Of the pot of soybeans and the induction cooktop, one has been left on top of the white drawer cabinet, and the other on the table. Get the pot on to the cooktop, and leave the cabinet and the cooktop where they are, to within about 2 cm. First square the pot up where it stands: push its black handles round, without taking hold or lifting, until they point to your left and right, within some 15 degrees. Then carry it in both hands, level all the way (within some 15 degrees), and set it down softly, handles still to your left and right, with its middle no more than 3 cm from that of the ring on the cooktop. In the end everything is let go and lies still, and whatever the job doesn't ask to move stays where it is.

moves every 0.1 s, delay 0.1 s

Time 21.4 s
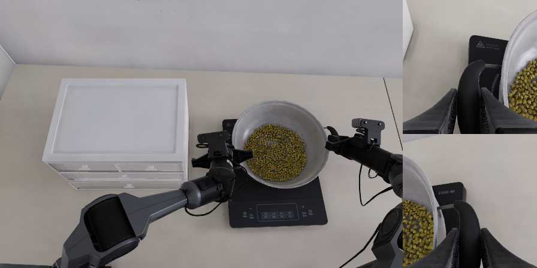C564 R595704352471567568594533507020 L514706343509571570598480508021

R499504498 L495504499
R499503498 L497504499
R500503499 L497504498
R500503499 L498504498
R500502499499500501514 L498504499499499501514
R500502499499500501507 L498503499499499501506
R500502499 L498503499
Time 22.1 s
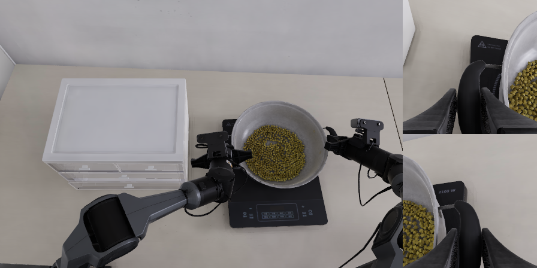C564 R595706351471568567594533508025 L513706343508571570598480508026

R501496501500502502500 L502502500
R501496501500503502500 L502502500
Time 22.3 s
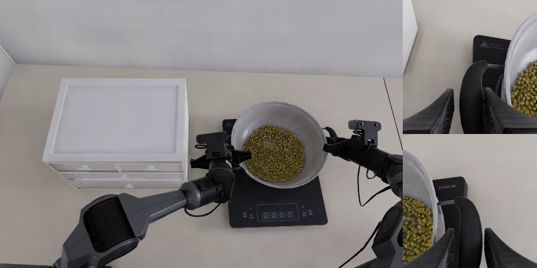C564 R594706351470568566594532510027 L513706343508571570598481509027

R501496501500503502500 L501502500
R501496501 L501501500
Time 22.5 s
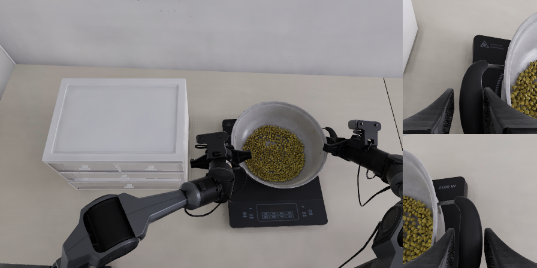C564 R594706351470568566594532509027 L513706343508571570598481509027

R502492501501502501500 L502496501501500500500
R503488502503502501500 L502491501502500500500
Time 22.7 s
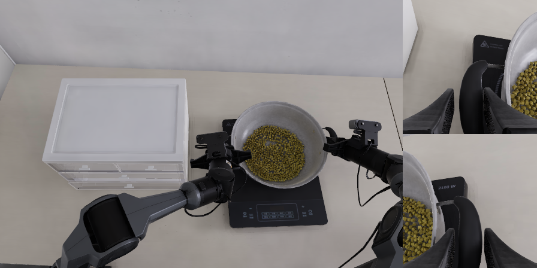C564 R594706351470568566594533508027 L513706343508571570598481509027

R506481502505502501500 L500483501505499500500
R508476502507502501500 L498477501507499500500
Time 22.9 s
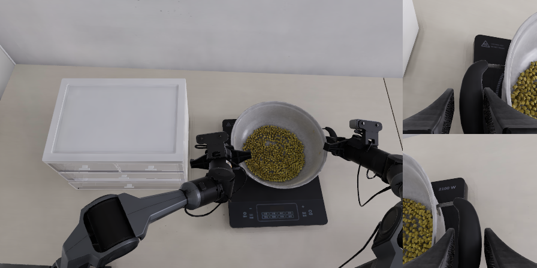C564 R595706351471568567594534507027 L513706342507571570598482509027

R510469499509503501508 L498468497509498500507
R512464496510503501508 L497460494510498499507
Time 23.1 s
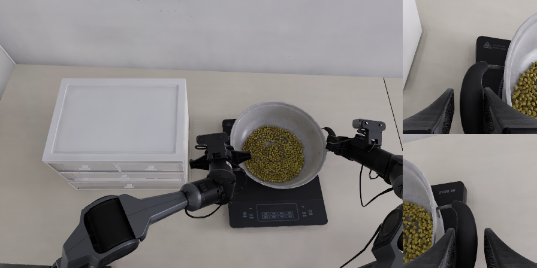C564 R596703351471567569594533507028 L512705342505570571598484509028

R513463490508502501500 L498453489509499497500
R511464485506501502500 L500451485508500496500
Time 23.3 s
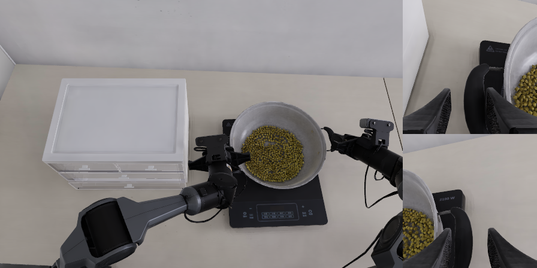C564 R598698350473563573594532506034 L510701340502568574599486510033

R506475488504500502500 L503461489506501496500
R502485493 L505473494505501496500
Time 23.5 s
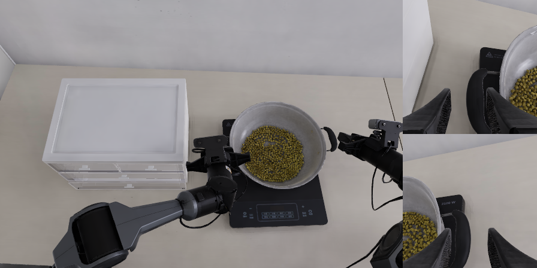C564 R600693348474561575594533507034 L509696338502565576598485511033

R499493497 L506482499503501496500
R499494499 L506485500503501495500
